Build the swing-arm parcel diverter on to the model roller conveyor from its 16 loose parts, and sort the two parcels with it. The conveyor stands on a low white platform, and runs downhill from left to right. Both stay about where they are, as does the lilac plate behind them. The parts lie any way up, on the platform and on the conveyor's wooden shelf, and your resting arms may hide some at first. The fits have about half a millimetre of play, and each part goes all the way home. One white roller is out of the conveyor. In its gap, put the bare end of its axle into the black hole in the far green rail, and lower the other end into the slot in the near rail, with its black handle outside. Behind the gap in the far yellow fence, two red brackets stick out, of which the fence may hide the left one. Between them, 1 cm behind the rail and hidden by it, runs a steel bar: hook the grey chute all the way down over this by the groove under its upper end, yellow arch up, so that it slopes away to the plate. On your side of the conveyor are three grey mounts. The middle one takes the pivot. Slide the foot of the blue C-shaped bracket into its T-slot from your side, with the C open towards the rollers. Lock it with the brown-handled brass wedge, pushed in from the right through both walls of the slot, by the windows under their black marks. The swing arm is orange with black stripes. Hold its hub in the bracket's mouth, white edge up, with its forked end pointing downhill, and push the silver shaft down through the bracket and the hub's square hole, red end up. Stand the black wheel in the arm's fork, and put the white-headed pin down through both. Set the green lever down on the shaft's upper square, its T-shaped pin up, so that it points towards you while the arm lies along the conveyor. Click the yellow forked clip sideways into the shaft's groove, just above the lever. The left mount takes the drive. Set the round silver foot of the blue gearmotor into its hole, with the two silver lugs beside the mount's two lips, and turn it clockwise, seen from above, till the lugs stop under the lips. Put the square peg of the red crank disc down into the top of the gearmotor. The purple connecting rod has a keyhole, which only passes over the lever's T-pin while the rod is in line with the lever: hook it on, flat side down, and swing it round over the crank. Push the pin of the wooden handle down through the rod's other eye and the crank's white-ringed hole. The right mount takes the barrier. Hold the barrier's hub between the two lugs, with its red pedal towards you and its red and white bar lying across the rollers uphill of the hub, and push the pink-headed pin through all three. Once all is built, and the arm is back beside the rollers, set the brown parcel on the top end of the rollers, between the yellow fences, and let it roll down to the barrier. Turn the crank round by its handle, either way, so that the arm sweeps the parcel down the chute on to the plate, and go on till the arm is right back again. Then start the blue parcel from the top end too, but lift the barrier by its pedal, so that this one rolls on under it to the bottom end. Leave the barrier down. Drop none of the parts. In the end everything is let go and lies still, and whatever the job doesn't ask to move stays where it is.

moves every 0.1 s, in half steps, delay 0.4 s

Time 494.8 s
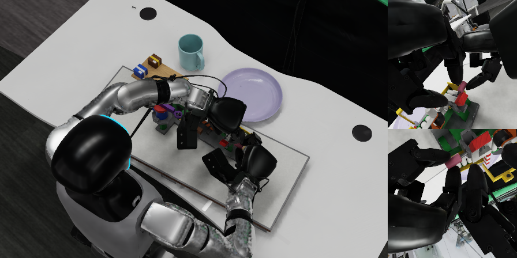C559 R530815423472564571548445568010e521786344 L519805426511598517418499557025e460755422

R481498510
R482498508
R482496508
R482496508502494502494
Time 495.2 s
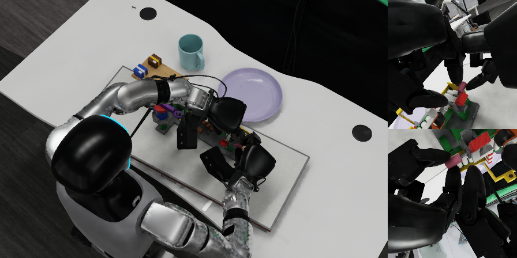C559 R530815423476566571549445568010e521787345 L519805426511598517418499557025e460755422

R482496508502494502494
R482496508502494502494
R482496508502494502494
R482496506502494502494
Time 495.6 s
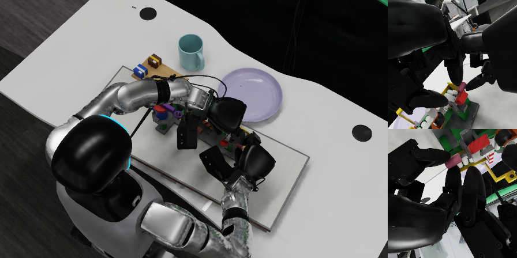C559 R530816423477566571549445567010e521787345 L519805426511598517418499557025e460755422

R482496506502494502494
R482496506502494502494
R482496506504494503494
R482496506504494503494
R482496506504494503494
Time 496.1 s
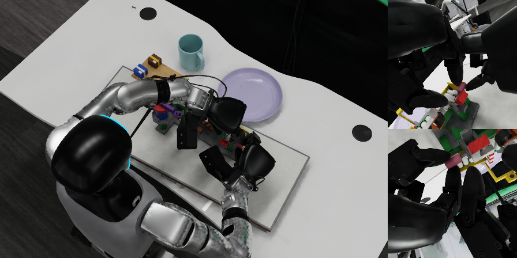C559 R530816423477567571550445567010e521787345 L519805426511598517418499557025e460755422

R485496505502494502494
R487496505502494502494
R489496504
R489496504
R489496504
R489496504
R489496504
R489496504
R489496504
R489496504
R489496504
R489496504
R494496501
R498496498
R501496496
R503498495
R505498495
R507500495
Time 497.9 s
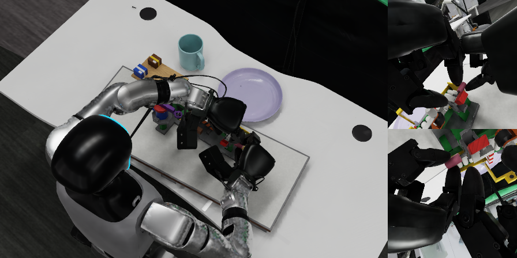C559 R530815423477567571549445568010e521787345 L519805426511598517418499557025e460755422

R508500493
R508500493
R507500495
R509502496
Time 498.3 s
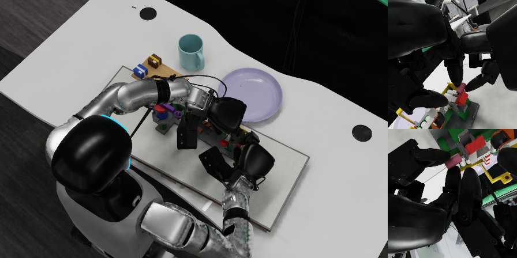C559 R529815424474566571547445569010e521786345 L519805426511598517418499557025e460755422

R509502496
R509502496
R507502495
R507502497
R507502497
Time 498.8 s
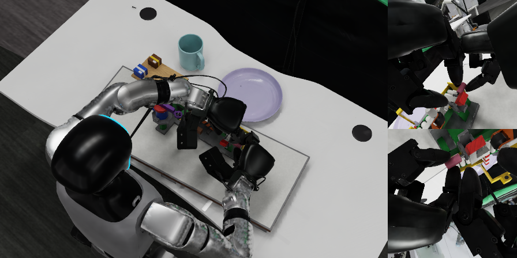C559 R529815423473565571547445569010e521786344 L519805426511598517418499557025e460755422

R507502497
R506502499
R504502499
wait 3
R500498500 L495496503
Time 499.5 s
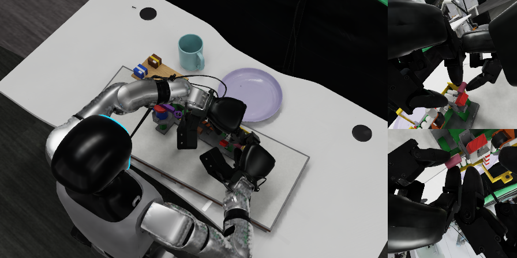C559 R529815423474565571548445568010e521786344 L519805426511598517418499557025e459755422

R498498500 L491492506
L493494505
R498498500505500497494 L493494503
R496498501508500493494 L491492504
R496498501509500494494 L491494502
R493498503500498500494 L496498499
R491498504491498506494
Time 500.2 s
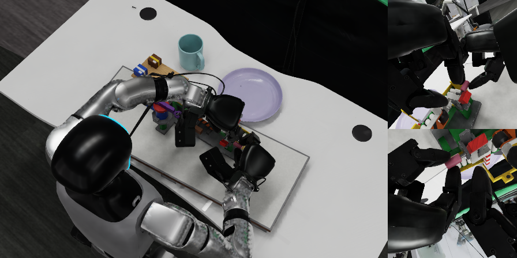C559 R529815423475565571548445568010e521787344 L517803428511598518418499557025e458754423

R491498504497498504494
R491498504507498495494
R491498504505498497494
R491498504497496504494
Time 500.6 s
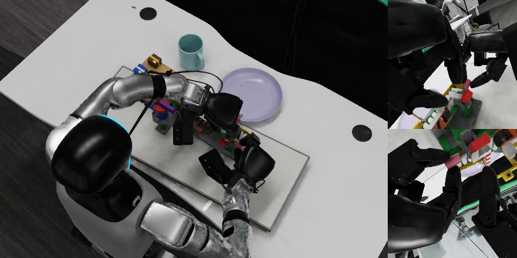C559 R529815423476565572548443567010e520787344 L516803428511598517418500557025e457753424

R493498505495496505494
R493498503
R493498503
R495498503
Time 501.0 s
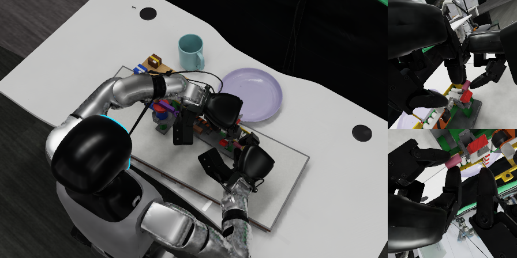C559 R529815423476565572548443567010e520787344 L516803428511598517418500557025e457753424

R495498503
R495498503
R496498501
R496498501
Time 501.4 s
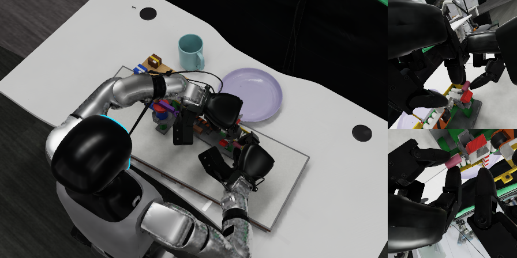C559 R529815423475566571548445568010e521787344 L516803428511598517418500557025e457753424

R496498501
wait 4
R496498501505500497494
R493498503507500495494
R493498503502500500494
R493498505495498505494
R493498505498498502494
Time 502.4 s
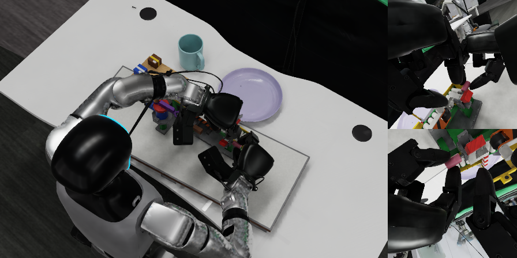C559 R529815423475566571548445568010e521787344 L516803428511598517418499557025e457753424

R493500505507498497494
R493498505505500497494
R493498505500500500494
R493498503
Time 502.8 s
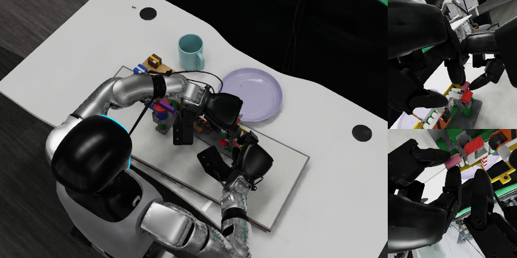C559 R528815424475566571548445568010e521787345 L516803428511598517418499557025e457753424

R495498503
R495498503
R495498503
R495498503
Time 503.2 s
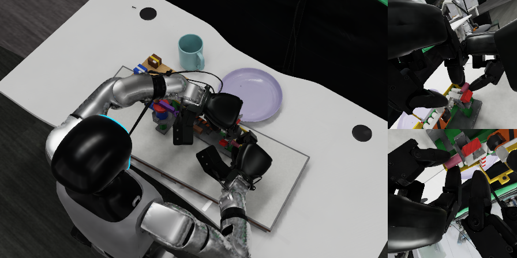C559 R528815424476566572548444567010e520787345 L516803428511598517418499557025e457753424

R495498503
R495498503
R495500503
R495498503
R496498501
hold
R498498502
hold
R496500501
R495498503
R496498501
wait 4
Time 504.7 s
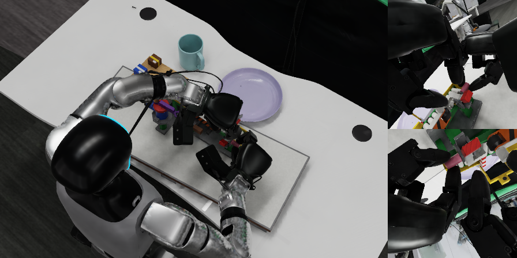C559 R528815424476566571549445568010e520787345 L516803428511598517418499557025e457753424

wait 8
R498500502500498500517
R498500502500498500517
R498500502500498500513
R518506494496506497509
R527510489495510495507
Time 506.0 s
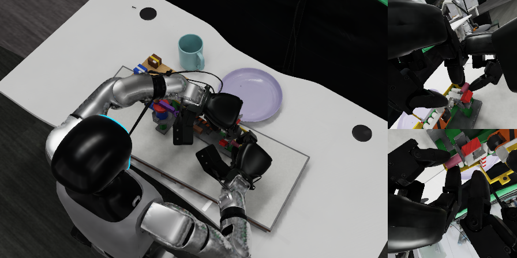C559 R528815424476566571549445568010e520787345 L516803428511598517418499557025e457753424

R520506494496508497506
R513506495498506498505
R507504497498502500505
R504502499500500500505
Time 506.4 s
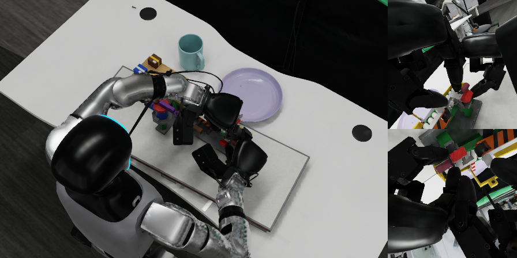C559 R525814425472565571547445569017e520787345 L516803428511598517418499557025e457753424

R500500500500500500505
R498498500500500500505
hold
hold
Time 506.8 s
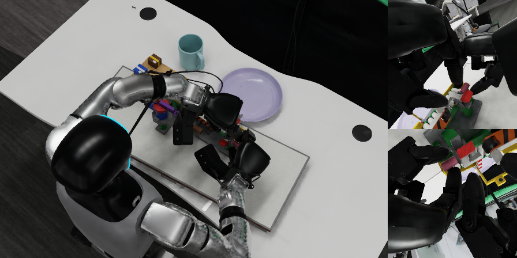C559 R526815425474566571548445568017e520787345 L516803428511598517418499557026e457753424

hold
R501494494 L495492505500486500500
R504488489 L492482511500470500500
R507478477 L481466521498458500505
